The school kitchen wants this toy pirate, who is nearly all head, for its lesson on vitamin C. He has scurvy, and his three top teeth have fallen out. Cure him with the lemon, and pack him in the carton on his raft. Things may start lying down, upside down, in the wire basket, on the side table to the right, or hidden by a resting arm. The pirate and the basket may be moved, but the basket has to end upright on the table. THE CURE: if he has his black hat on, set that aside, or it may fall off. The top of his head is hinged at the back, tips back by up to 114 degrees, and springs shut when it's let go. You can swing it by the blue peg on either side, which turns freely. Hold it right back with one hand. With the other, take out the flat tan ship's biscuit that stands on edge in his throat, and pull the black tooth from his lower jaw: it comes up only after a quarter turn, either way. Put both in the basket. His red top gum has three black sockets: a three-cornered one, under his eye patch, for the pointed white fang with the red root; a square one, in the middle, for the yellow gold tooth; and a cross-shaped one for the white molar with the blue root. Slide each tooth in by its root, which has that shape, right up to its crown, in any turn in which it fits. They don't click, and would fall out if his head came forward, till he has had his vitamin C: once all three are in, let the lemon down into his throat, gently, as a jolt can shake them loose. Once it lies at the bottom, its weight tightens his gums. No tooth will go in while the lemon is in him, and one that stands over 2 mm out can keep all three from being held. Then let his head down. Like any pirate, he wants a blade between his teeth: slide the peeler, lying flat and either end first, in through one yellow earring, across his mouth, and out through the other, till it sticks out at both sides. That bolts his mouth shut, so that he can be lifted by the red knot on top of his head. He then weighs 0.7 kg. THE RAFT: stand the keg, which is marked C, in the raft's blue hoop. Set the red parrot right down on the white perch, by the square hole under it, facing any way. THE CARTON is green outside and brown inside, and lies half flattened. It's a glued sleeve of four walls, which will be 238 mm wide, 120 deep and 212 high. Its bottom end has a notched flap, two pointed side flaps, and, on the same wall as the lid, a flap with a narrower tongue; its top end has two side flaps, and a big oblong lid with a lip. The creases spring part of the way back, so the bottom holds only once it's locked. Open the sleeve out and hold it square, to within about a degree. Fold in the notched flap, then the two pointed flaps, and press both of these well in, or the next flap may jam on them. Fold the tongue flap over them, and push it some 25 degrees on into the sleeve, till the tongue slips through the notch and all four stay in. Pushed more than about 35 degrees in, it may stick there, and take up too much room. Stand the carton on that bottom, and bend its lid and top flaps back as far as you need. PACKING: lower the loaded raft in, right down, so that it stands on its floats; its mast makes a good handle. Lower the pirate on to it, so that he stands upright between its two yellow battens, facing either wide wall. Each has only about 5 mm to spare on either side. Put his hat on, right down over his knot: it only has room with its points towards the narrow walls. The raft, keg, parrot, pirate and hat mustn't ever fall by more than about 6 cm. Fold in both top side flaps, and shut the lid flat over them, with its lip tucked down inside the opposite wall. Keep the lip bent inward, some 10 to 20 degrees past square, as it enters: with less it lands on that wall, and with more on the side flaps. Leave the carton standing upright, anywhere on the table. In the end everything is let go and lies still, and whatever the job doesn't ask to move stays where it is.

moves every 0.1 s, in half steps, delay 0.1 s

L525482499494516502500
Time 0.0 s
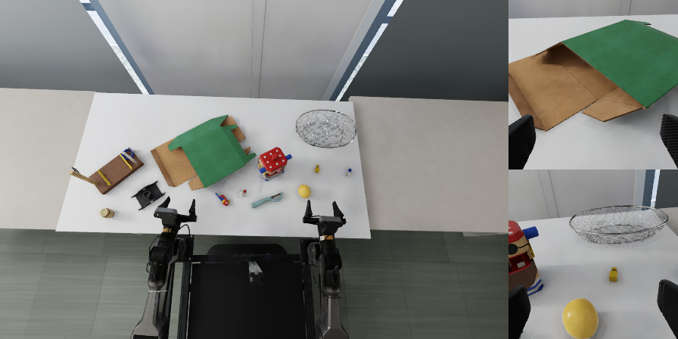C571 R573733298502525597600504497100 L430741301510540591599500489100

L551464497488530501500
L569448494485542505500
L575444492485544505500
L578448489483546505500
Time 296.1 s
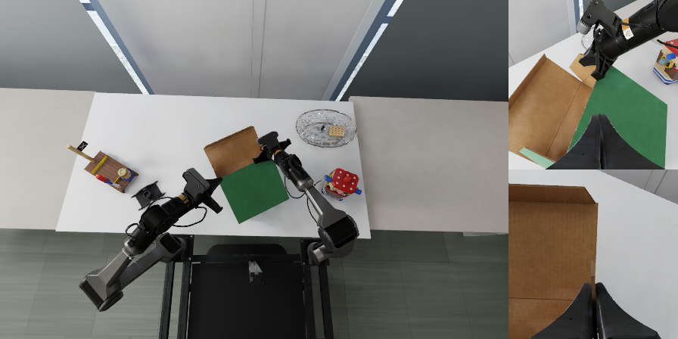C571 R515722357465564569586493550003 L476686307562549561570500429000

R508418519542504523498 L499478504507498494500
R510424520543504525498 L501478504505500494500
R512424519548502528498 L501478504505500494500
R511428516543502525498 L501478502505500494500
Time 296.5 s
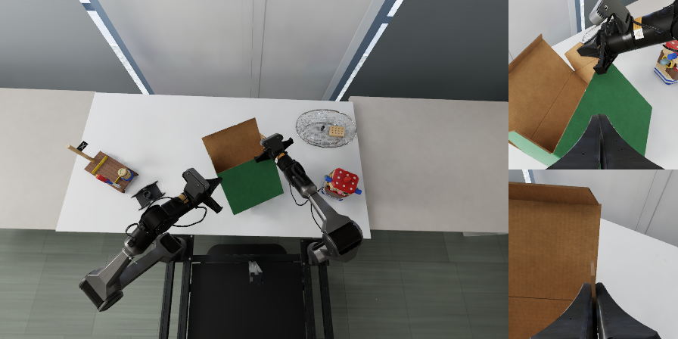C571 R515715360459541581587492548002 L476685307562549561570500429000

R510436514537502518498 L501480502505498494500
R512444513536494514498 L499480504505498494500
R513446515540484515498 L497480505505498494500
R509450516540472515498 L499480504505498494500
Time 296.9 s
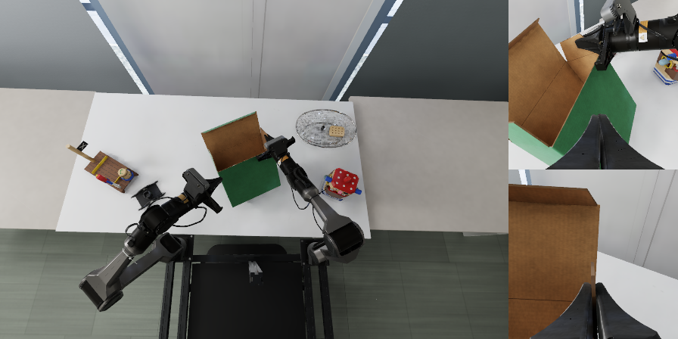C571 R517711362455525586587490549003 L476685307562549561570500429000

R505458515536464516498 L501480502505498494500
R503472512524458516498 L501480502505498494500
R503482510515458514498 L499480504505498494500
R502484508509466510498 L499480504505500494500
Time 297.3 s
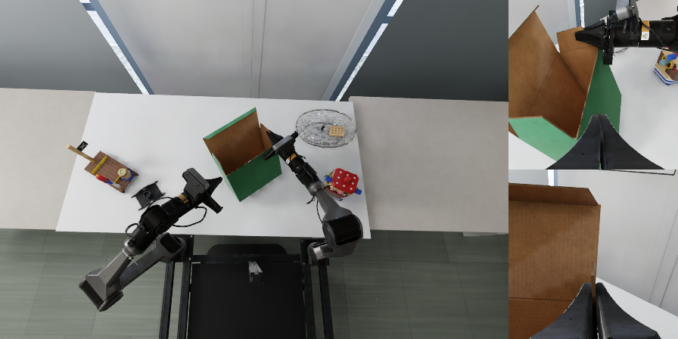C571 R518710364436509576576489565003 L476685307561549562571501429000

R500476506508480506498 L501480504505500494500
R502478506505494503498 L501480502505500494500
R502476508 L501480502505498494500
R505476509 L501480502505498494500
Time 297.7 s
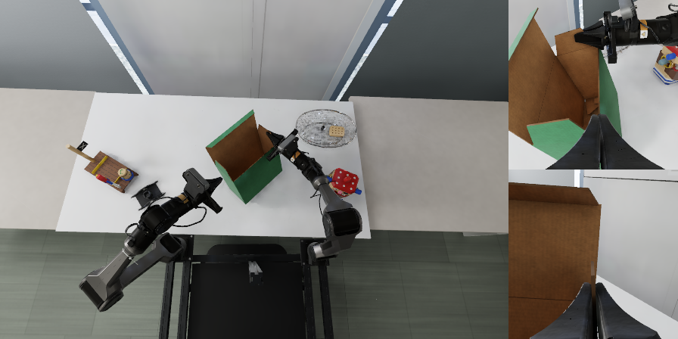C571 R517710364429506570570489571003 L476685307562549561570500429000

R505478509 L499480504505498494500
R505476509 L499480504505498494500
R505476509 L501480504505498494500
R505476509 L501480502505498494500
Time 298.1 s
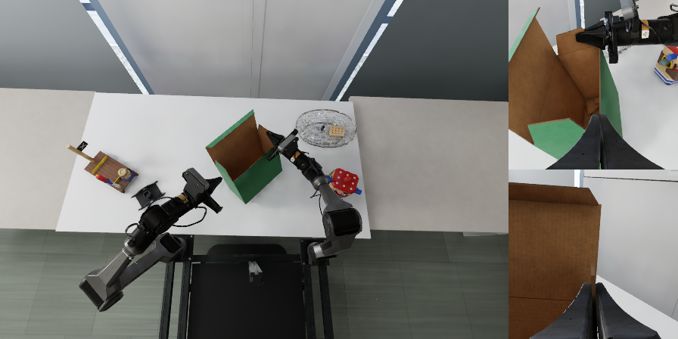C571 R517710364429506570570489571003 L476685307562549562570500429000

R505476509 L501480504505500494500
R505476509 L501480504505500494500
R505478509 L501480502505500494500
R505482509 L501480504505498494500
